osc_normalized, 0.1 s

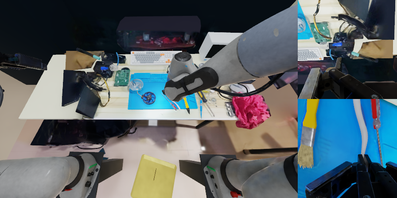R 445 -127 22, 1 0 -100, -40 92 0, 6. L 349 431 399, 49 0 -87, 1 100 1, 88. Camera 73 2 704, 44 2 -90, 2 -100 -2

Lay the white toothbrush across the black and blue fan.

[0.006, 0.036, 0.085, -0.001, 0.010, -0.015, 1.00, 0.000, 0.000, 0.000, 0.000, 0.000, 0.000, -1.00]
